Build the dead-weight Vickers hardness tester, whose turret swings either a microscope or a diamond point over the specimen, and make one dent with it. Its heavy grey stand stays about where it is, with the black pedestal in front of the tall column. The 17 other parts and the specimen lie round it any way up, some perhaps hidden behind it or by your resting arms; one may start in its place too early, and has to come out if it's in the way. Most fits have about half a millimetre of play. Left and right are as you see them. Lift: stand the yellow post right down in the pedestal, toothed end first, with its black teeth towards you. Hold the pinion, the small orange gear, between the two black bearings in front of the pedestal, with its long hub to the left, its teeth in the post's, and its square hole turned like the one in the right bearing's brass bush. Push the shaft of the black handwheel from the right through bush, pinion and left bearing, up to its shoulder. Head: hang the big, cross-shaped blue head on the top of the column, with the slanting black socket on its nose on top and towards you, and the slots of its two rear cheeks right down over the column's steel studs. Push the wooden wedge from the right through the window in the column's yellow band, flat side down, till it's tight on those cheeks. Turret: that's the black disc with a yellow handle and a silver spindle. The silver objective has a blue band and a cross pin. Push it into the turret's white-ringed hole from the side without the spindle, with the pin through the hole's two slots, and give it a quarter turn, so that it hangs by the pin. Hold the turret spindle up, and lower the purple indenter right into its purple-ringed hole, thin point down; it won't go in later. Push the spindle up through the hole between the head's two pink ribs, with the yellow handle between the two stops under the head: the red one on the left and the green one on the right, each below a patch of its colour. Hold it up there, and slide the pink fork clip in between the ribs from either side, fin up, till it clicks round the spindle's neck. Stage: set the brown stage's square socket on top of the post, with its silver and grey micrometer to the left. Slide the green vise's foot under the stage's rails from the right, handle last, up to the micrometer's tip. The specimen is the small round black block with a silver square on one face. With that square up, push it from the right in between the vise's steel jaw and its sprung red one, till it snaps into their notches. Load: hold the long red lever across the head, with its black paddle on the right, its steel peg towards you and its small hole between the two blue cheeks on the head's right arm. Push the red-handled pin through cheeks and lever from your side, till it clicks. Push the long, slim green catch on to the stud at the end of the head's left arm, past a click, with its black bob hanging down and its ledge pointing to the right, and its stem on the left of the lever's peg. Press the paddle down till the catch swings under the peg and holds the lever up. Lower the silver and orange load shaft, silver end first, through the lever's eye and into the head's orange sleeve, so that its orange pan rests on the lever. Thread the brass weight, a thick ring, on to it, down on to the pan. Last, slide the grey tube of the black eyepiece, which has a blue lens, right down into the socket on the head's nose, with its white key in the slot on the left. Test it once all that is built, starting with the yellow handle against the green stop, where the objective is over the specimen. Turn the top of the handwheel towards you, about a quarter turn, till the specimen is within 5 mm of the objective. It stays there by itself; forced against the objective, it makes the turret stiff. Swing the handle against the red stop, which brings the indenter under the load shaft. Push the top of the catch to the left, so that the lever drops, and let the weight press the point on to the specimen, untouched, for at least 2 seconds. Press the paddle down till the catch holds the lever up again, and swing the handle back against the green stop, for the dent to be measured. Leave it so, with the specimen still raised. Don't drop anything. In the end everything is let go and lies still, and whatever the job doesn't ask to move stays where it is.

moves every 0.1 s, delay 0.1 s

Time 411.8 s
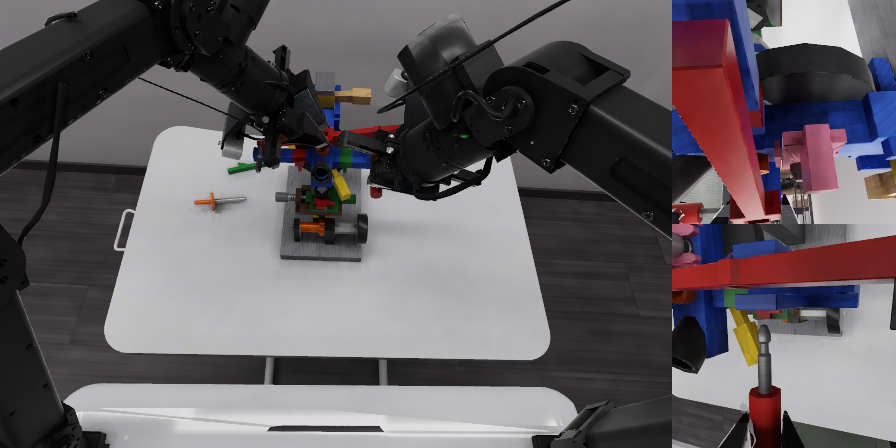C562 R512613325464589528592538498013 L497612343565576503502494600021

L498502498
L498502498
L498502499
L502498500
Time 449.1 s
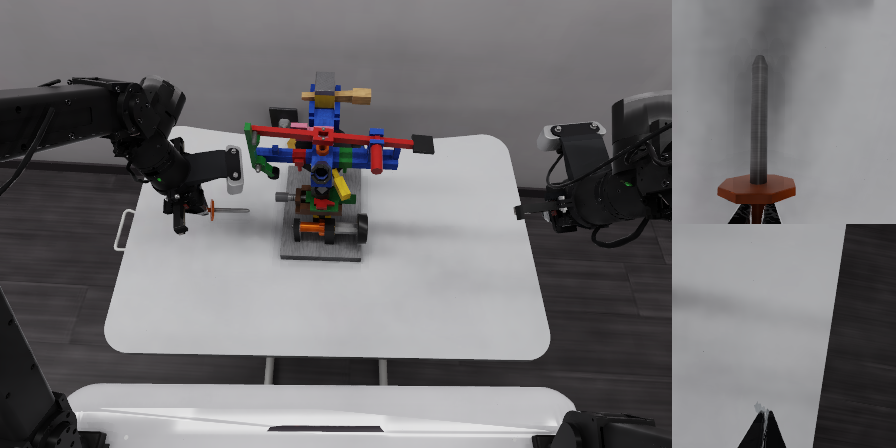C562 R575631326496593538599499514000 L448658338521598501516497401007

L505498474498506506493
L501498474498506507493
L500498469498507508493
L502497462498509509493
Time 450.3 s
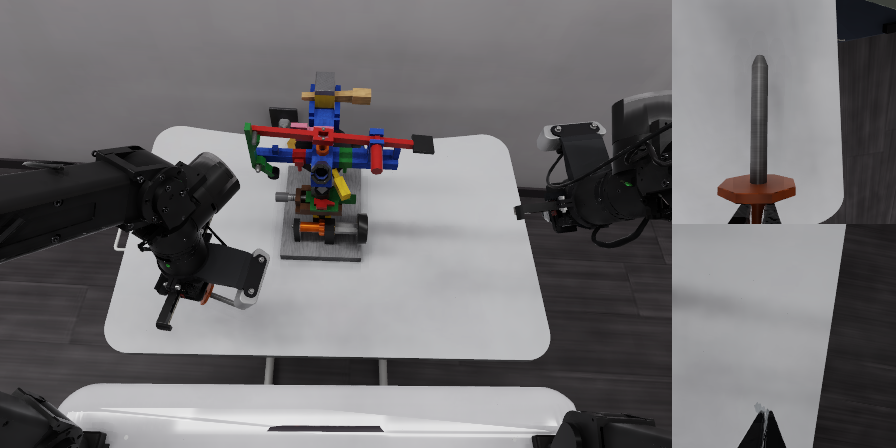C562 R575631326496593538599499514000 L452651301493600495479493402007

L495487479504514512493
L499480483507517513493
L502477490508517512493
L510471501511516511493
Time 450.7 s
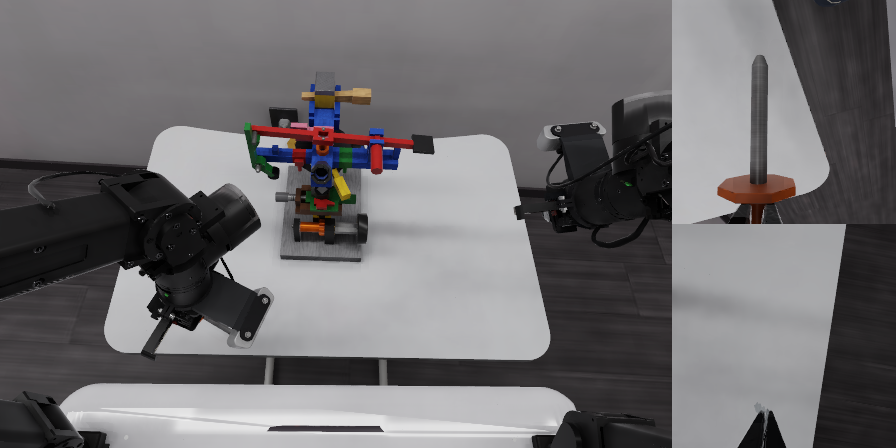C562 R575631326496593538599499514000 L453646295483598503462496407007

L515467508512516510493
L522462515514516508493
L526460519514516508493
L530458523515516507493
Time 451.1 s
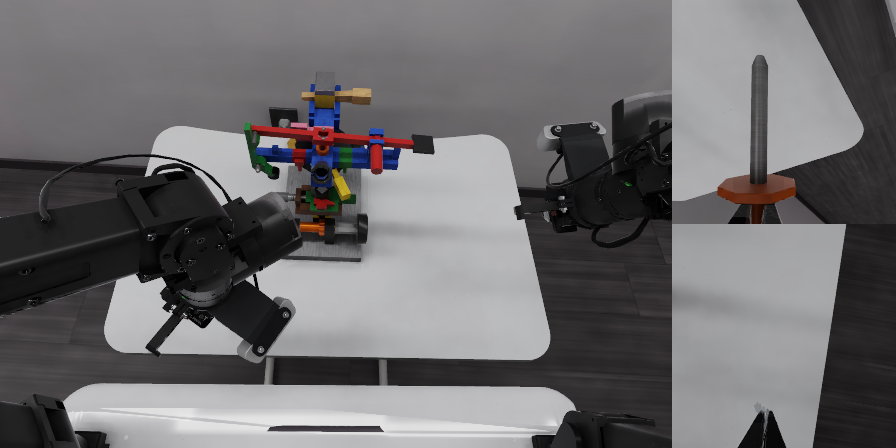C562 R575631326496593538599499514000 L461633298478595522444506417007

L532457525515516507493
L533457527515515507493
L534457529515514507493
L533458531516513508493
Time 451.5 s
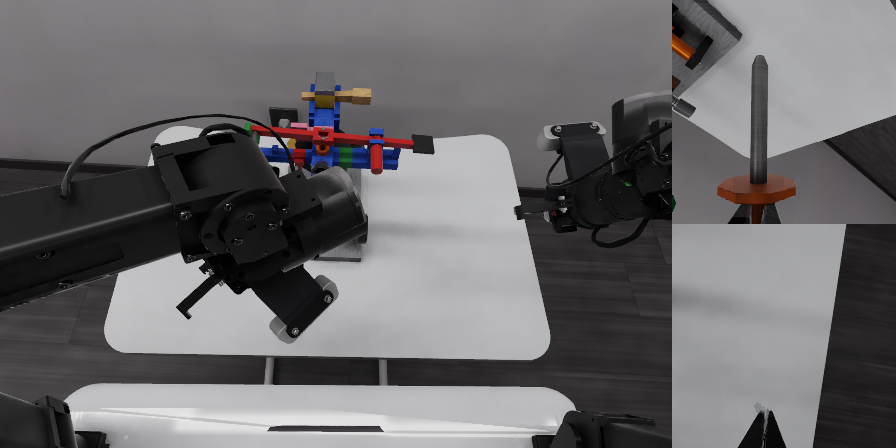C562 R575631326496593538599499514000 L477615307481588544427517434007

L533458533516512509493
L531458536517512511493
L529459539517512512493
L524461542518510515493
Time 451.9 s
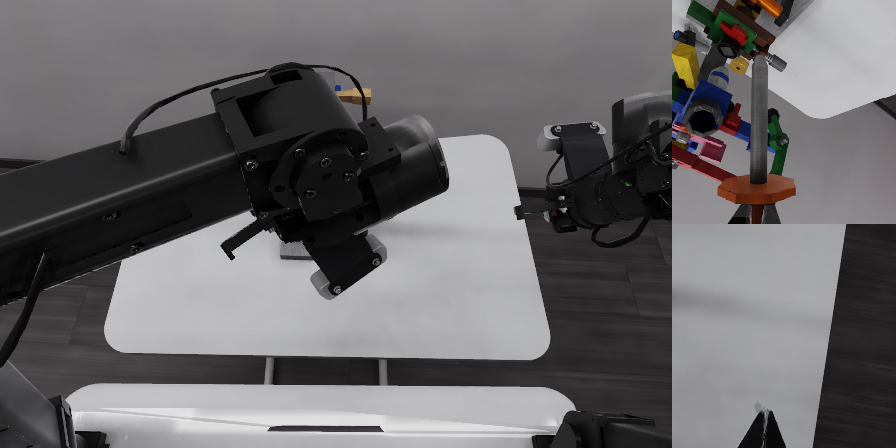C562 R575631326496593538599499514000 L491599320483576562417522450007

L520464544518509517493
L510473539515506518493
L503480531511504516493
L499486524509502513493
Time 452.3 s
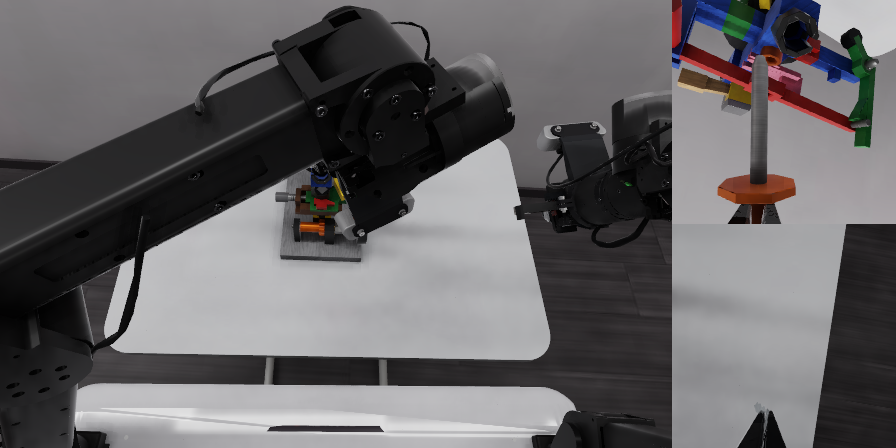C562 R575631326496593538599499514000 L497590332479564574410516460007

L499488519508501511493
L500491515507501508493
L498496513505500508493
L497499512505500507493
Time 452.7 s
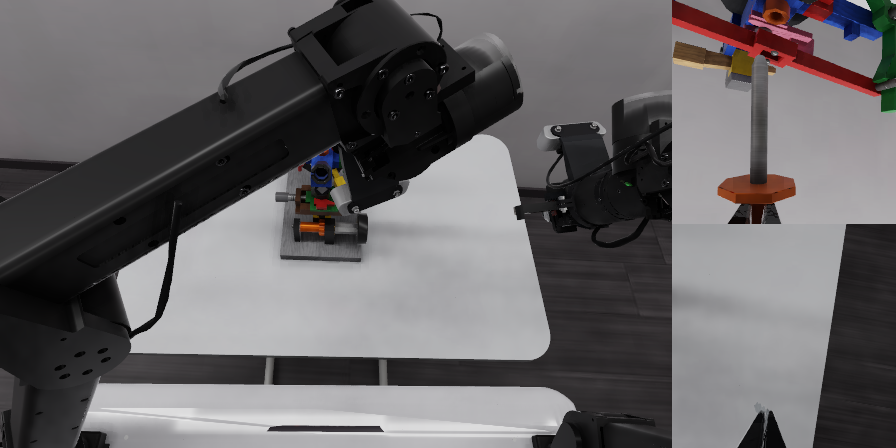C562 R575631326496593538599499514000 L497587338475557578407509464007

L497500512505499507493
L498499511505499506493
L497498511505499506493
L498500511505499506493
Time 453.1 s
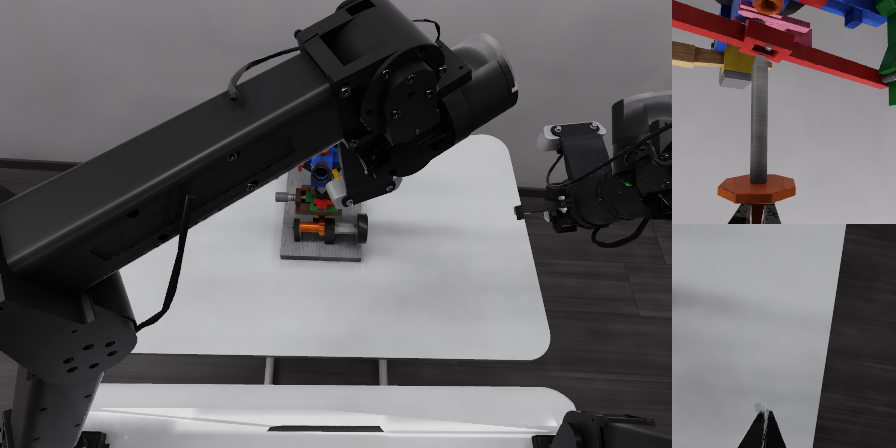C562 R575631326496593538599499514000 L496589341471554579407504464007

L498500509505500505493
L499499506504500504493
L499495504504499502493
L498494503503499501493
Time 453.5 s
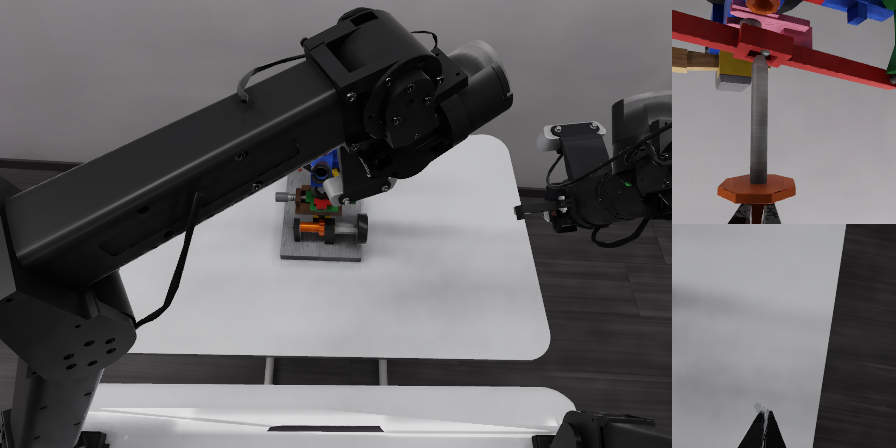C562 R575631326496593538599499514000 L496590342470552580406501465007

L498495503503499502493
L499497503503499502493
L499497502503499502493
L500499502
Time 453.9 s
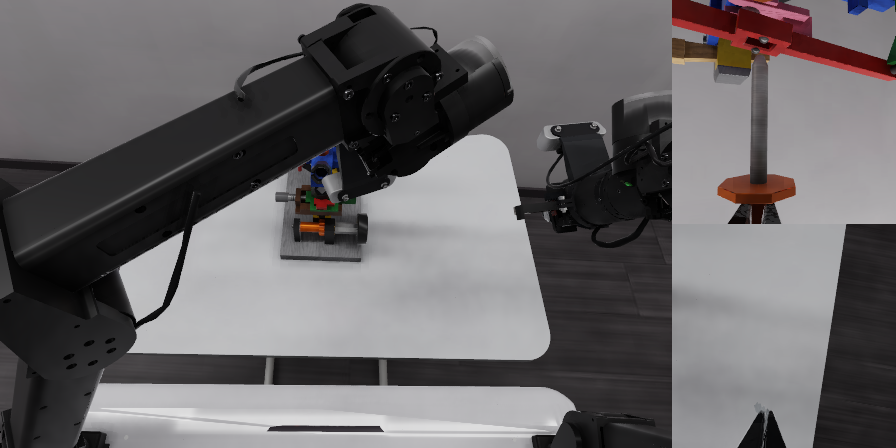C562 R575631326496593538599499514000 L496589343470551581407501464007

hold
hold
hold
hold
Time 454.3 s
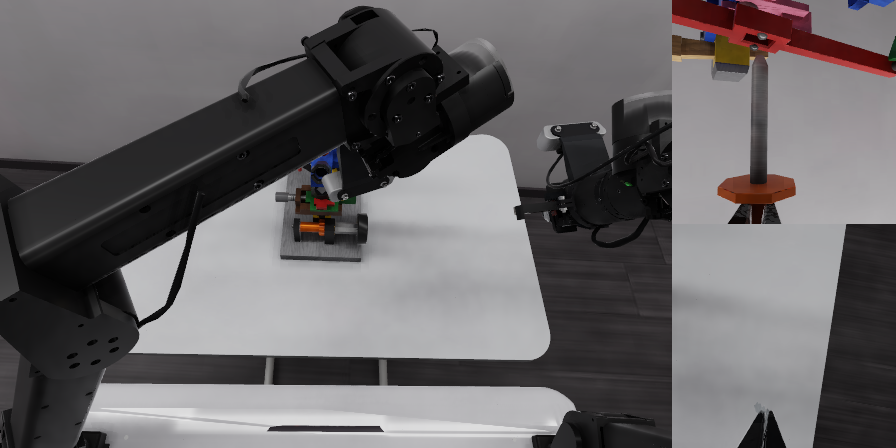C562 R575631326496593538599499514000 L496589343469549581407500464007

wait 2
L500501500
L500502500
L500503499
L499503499
L499503499
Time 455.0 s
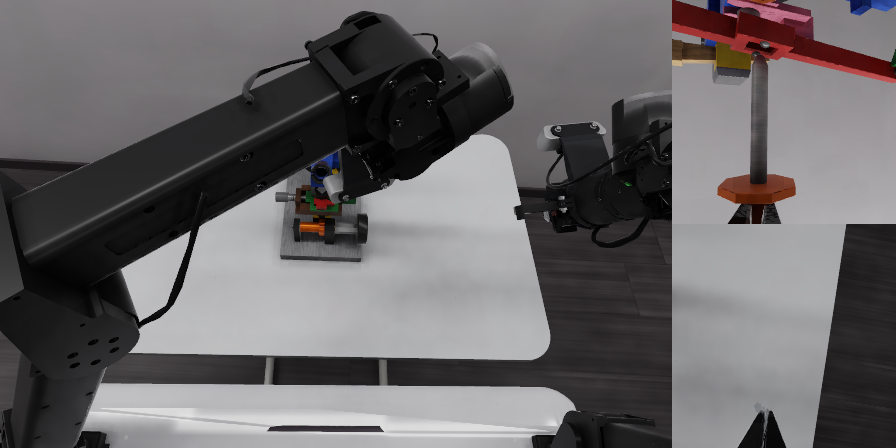C562 R575631326496593538599499514000 L496591343468549581407500464007

L499503500
L499506500
L499510500
L499511500
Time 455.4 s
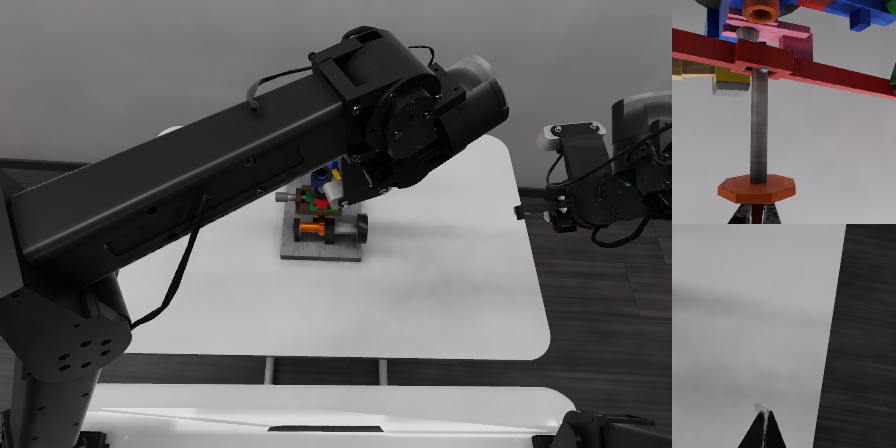C562 R575631326496593538599499514000 L496593343468549581407499464008

L500511500
L499511500
L499512500
L499511500
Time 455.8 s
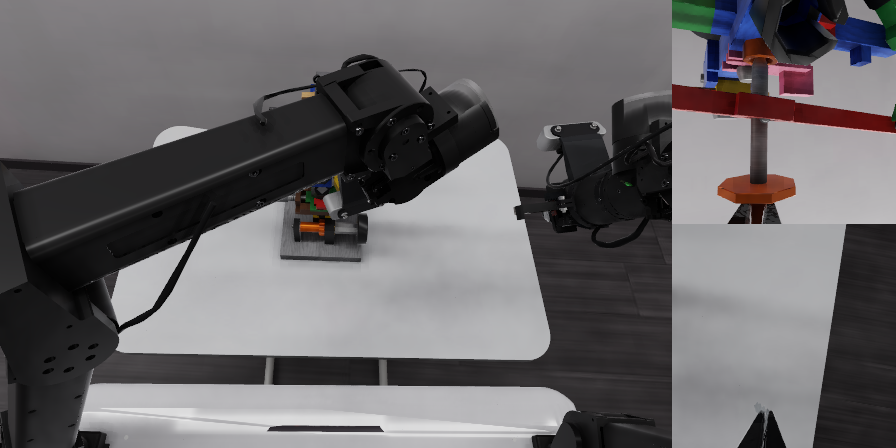C562 R575631326496593538599499514000 L496599343468549581407499464008

L500510500
L500508500
L500504499
L500504499
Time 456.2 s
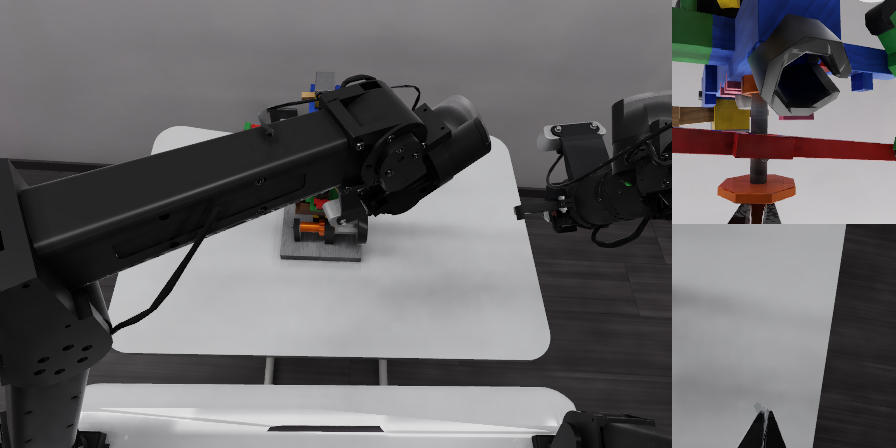C562 R575631326496593538599499514000 L496603343468548581407499464008

L500505499
L500507499
L500506499
L500503499
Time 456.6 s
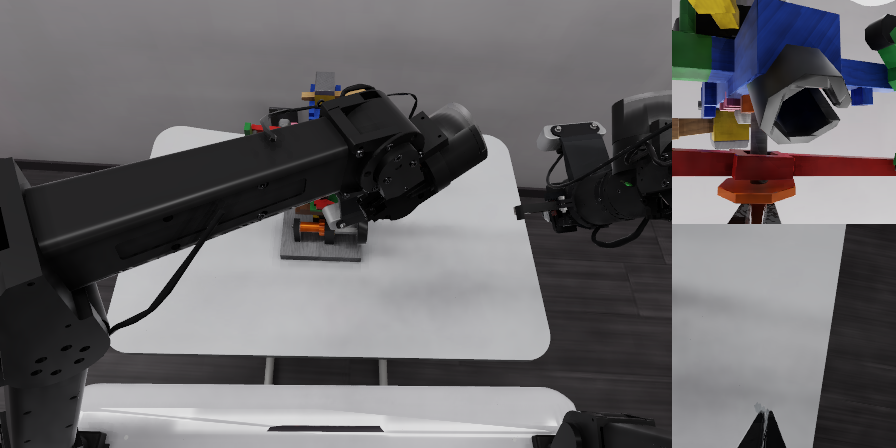C562 R575631326496593538599499514000 L496605343468548582407500463008

hold
hold
hold
hold
hold
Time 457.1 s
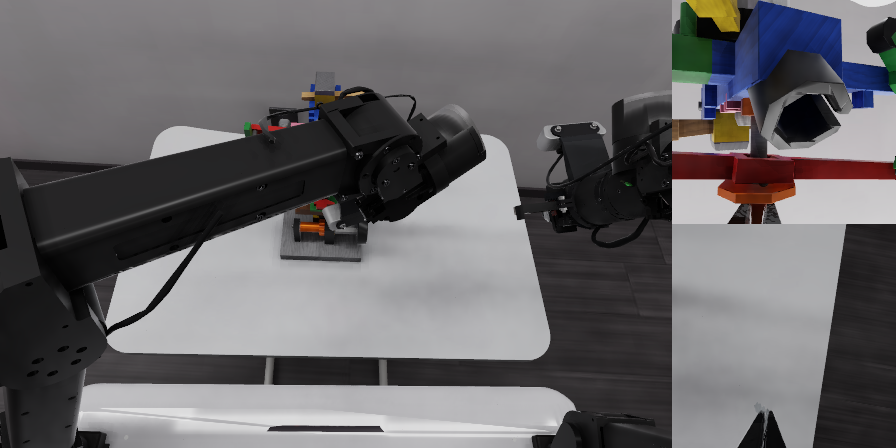C562 R575631326496593538599499514000 L496605343468548582407500464008

hold
hold
hold
hold
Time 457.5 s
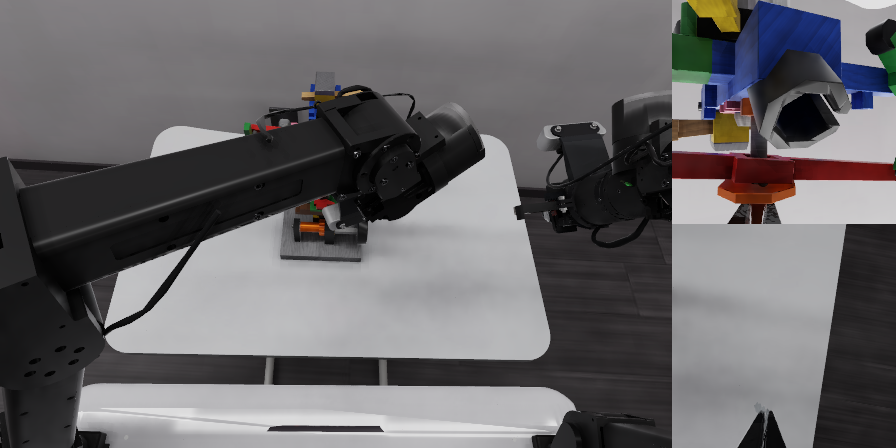C562 R575631326496593538599499514000 L496605343468549581407501464008

L500501500499500500522
L500501500499500500522
L500501500500500500517
hold
hold
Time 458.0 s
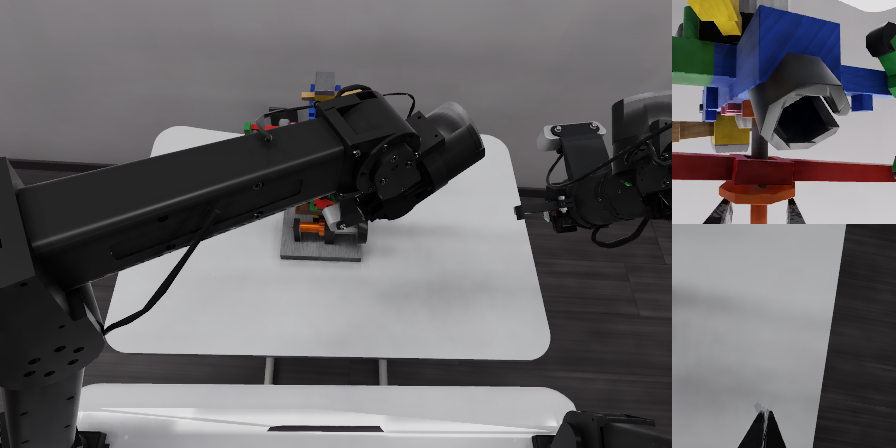C562 R575631326496593538599499514000 L496605343469549581407501464028

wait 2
L502497496
L503495491
L506490483
L508486478
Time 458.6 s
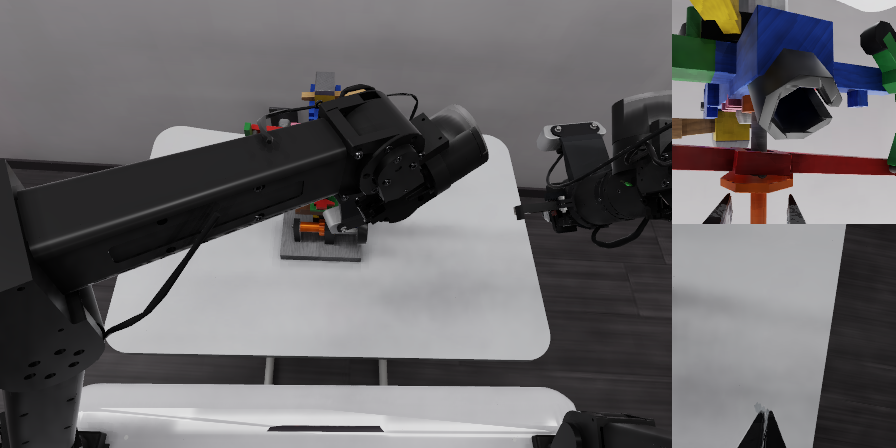C562 R575631326496593538599499514000 L497604340469550581407500464028

L508479479500497493500
L506474482499495487500
L502477491498494482505
L499483497496493481505
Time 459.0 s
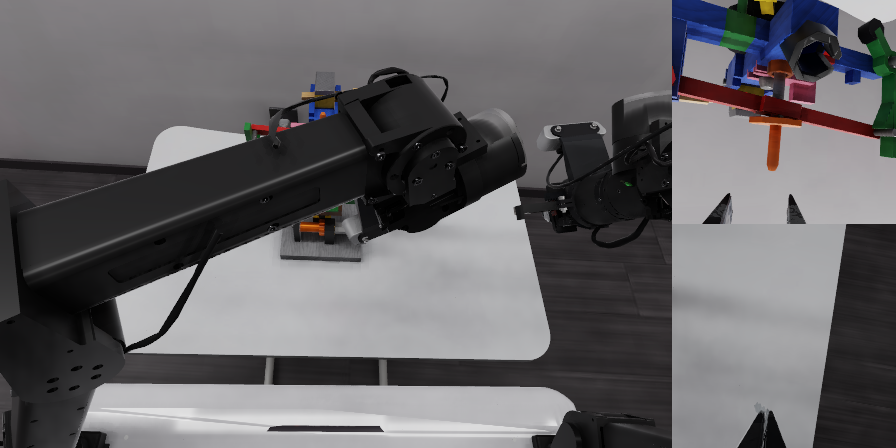C562 R575631326496593538599499514000 L501595333474555579409513461030

L498488504495493480505
L497488508496492480500
L497492510495492480500
L497492511495492479500
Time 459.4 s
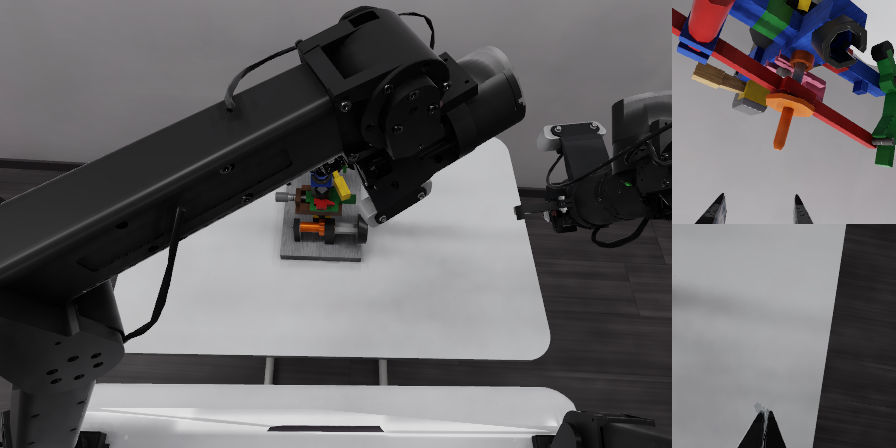C562 R575631326496593538599499514000 L500591336482565573418532452034

L496495515495492480505
L497495517495492479505
L497495520495492478505
L497496522495493478500
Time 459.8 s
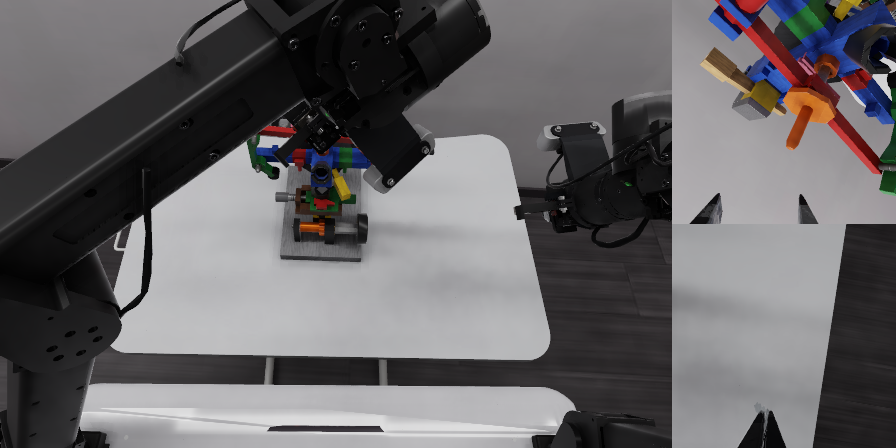C562 R575631326496593538599499514000 L498591342491574566433545441039

L497498525496492478500
L498499526496492478500
L497502529495492478505
L496504531495493478505
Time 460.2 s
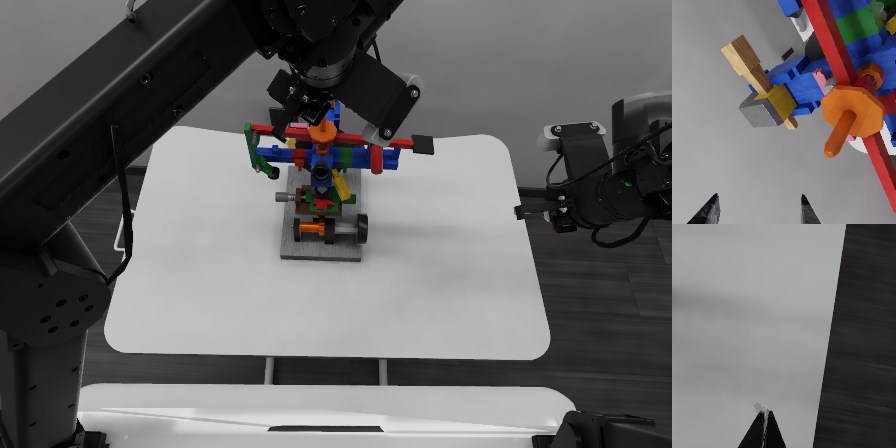C562 R575631326496593538599499514000 L495592351504580560452554431042

L494508534494493478505
L494513535494493479500
L498509524496495486500
L498511522496496487500
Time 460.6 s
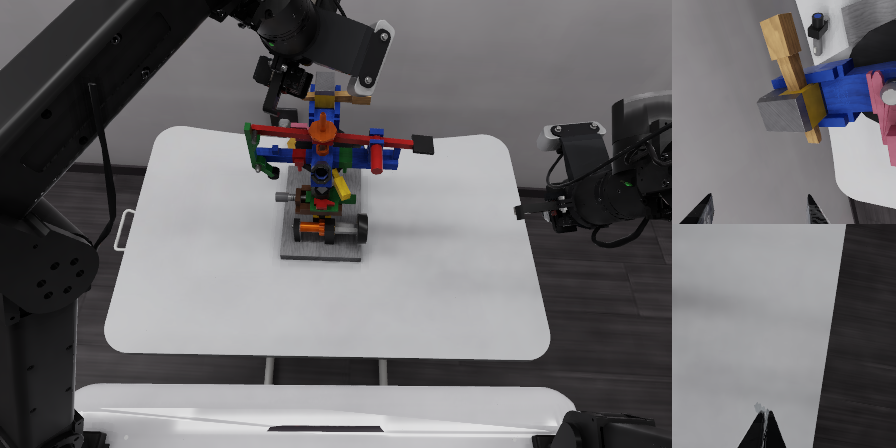C562 R575631326496593538599499514000 L490596363516582555472557423046

L497514525495496485500
L494512526496495486500
L492517526496495487505
L494519524495496485505
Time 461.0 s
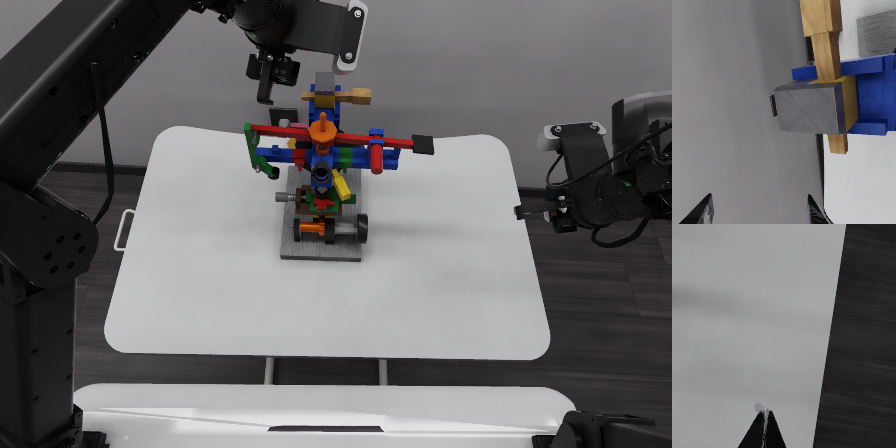C562 R575631326496593538599499514000 L488602370525582551485555418048

L493519524495496485500
L490521524494496486500
L491523522494496486500
L491525521494496486500
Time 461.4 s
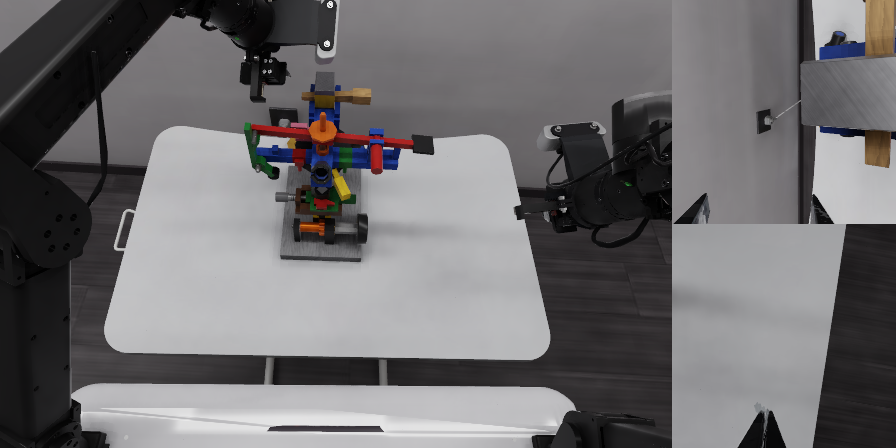C562 R575631326496593538599499514000 L483611378535582545498549413050

L491527519493496487500
L492528517493497486500
L492529515493497487500
L492530514493497487500
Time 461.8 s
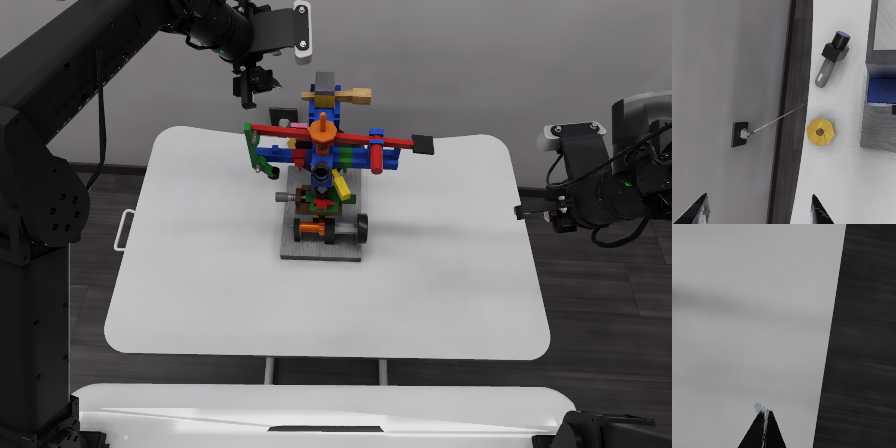C562 R575631326496593538599499514000 L477623384544581539510539408050

L493531512492497487500
L493532510492497487500
L494533507491496487500
L497533506492497488500
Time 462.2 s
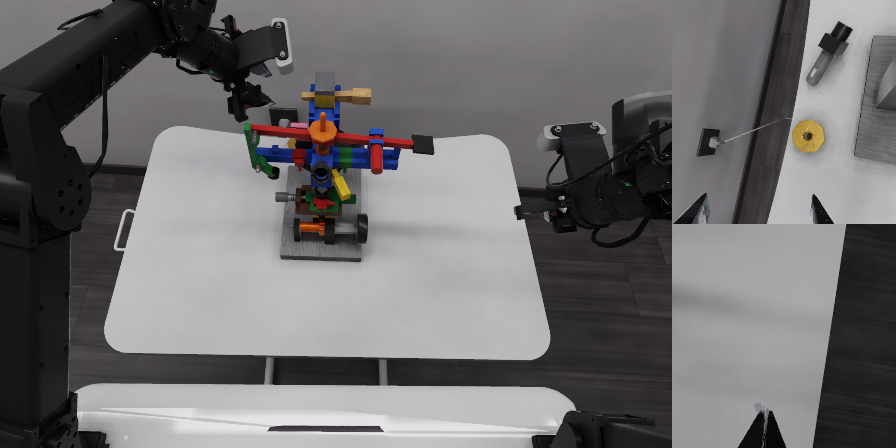C562 R575631326496593538599499514000 L474635387552579533518528406050

L499534504492497488500
L500521503495498491500
L502520502495498492500
L505524501494499491500
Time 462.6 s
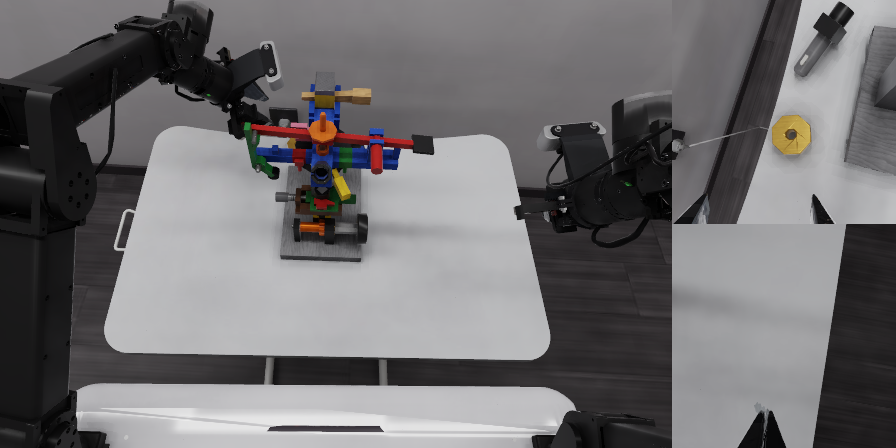C562 R575631326496593538599499514000 L472647387559576528524516404050

L506533499492499490500
L503526499493498492500
L507516502496499494500
L511511504499500495500
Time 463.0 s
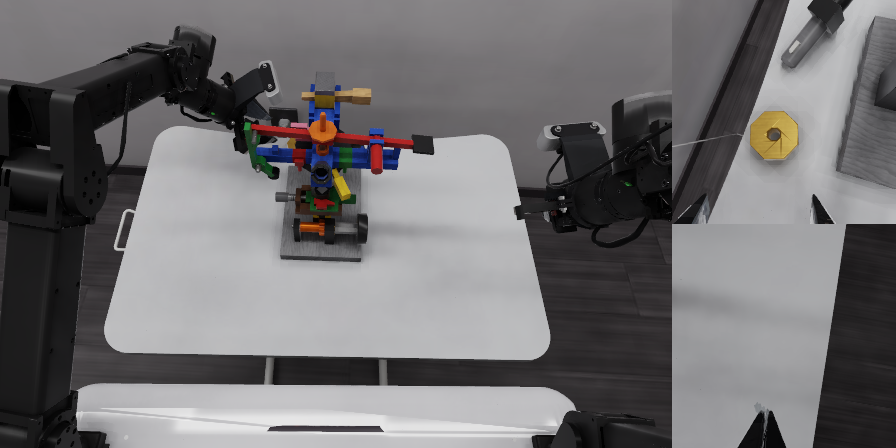C562 R575631326496593538599499514000 L473659387564574522528505404050

L512513503499500496500
L511511502499500496500
L510507502499500496500
L508504502499500497500
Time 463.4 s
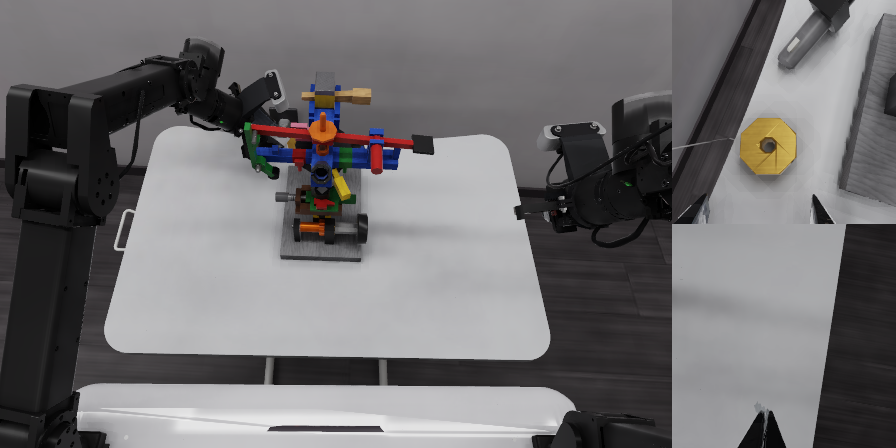C562 R575631326496593538599499514000 L475665387565573521529502404050

L507503502
L507504502
L507504502500500497500
L507504502500500497500
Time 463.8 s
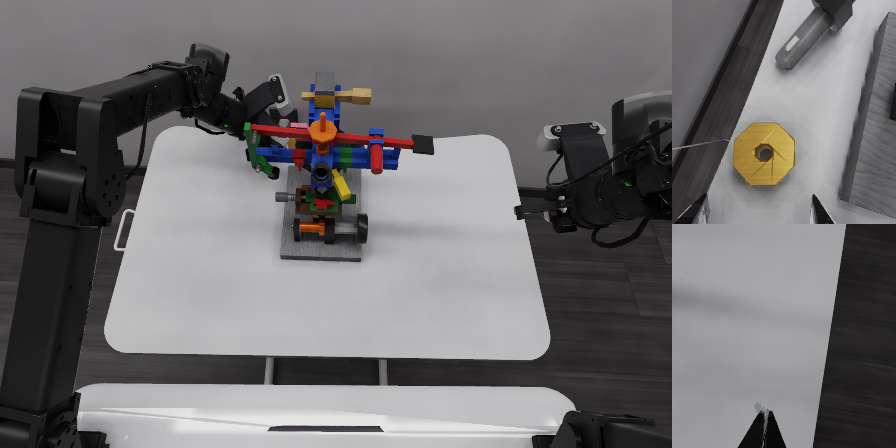C562 R575631326496593538599499514000 L477667387566573520529501404050

L506501502500500497500
L505499502
L504497502
L504496501
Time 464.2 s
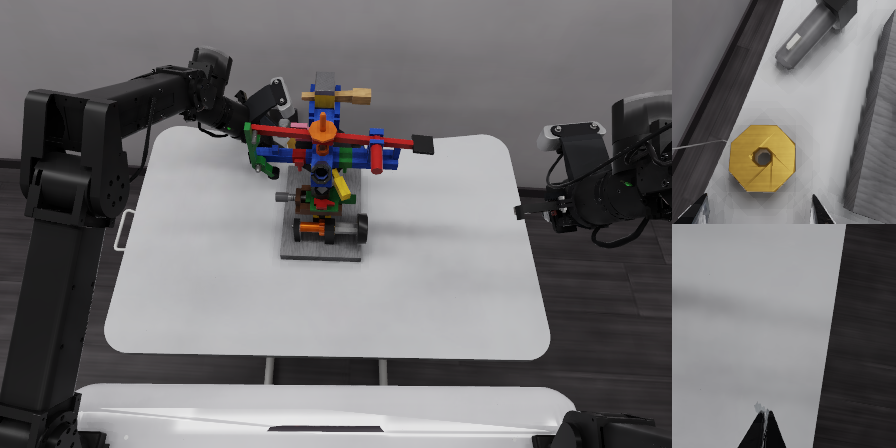C562 R575631326496593538599499514000 L477668387566573520529500404050

L504497501
L503497501
L502498501
L501499501
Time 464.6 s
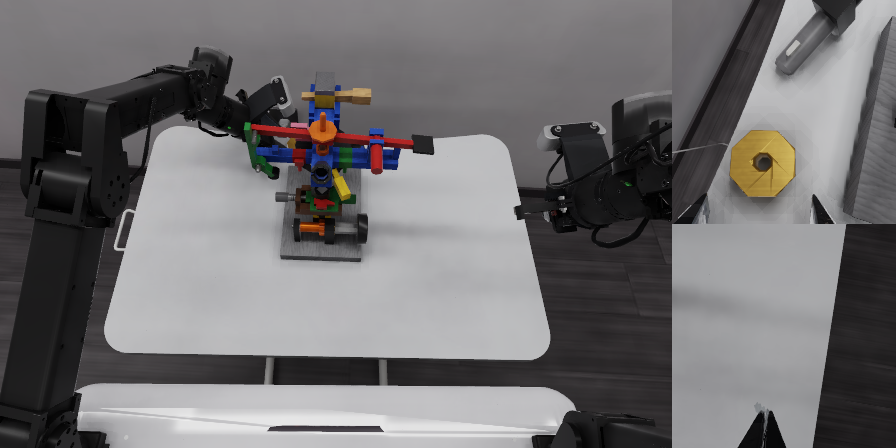C562 R575631326496593538599499514000 L478667387567571520529500404050

L501499501
hold
hold
hold
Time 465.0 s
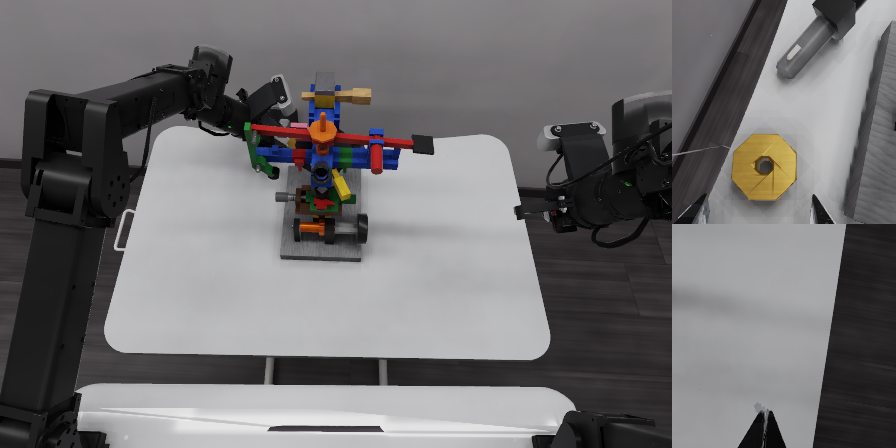C562 R575631326496593538599499514000 L478667388567571520529500404050

hold
L508508501
L515516503
L516517504
L513513504
L505506504
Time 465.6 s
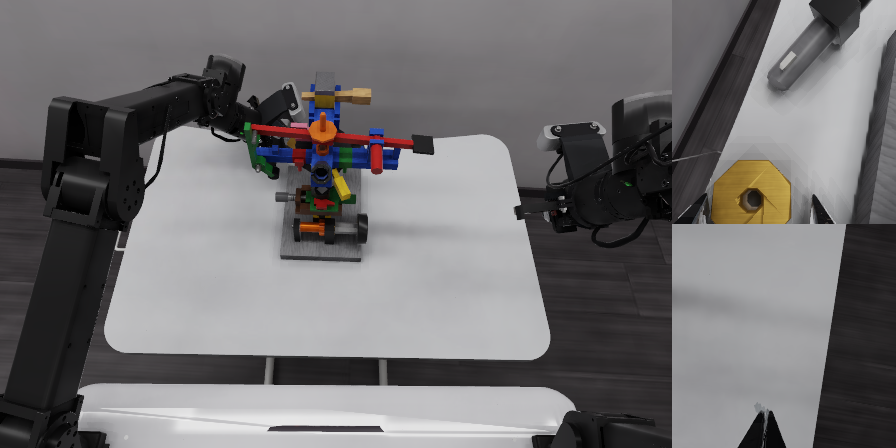C562 R575631326496593538599499514000 L484672388569570519528499404050

L500504504
L498502503
L498502502
L498502502
